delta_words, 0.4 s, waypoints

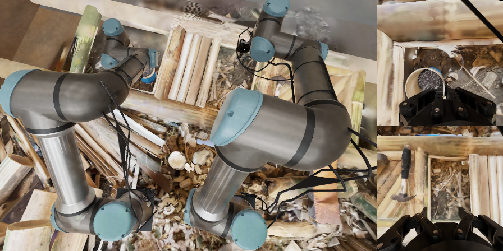R 264 828 509, 1 100 3, -96 0 26, 87. L -301 983 555, 5 100 -1, -96 5 26, 7. Camera 1068, -2 97 23, 100 2 0

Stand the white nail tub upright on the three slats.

R away 1 tipaway 0 open 1 L up 80 tipaway 0 close 7
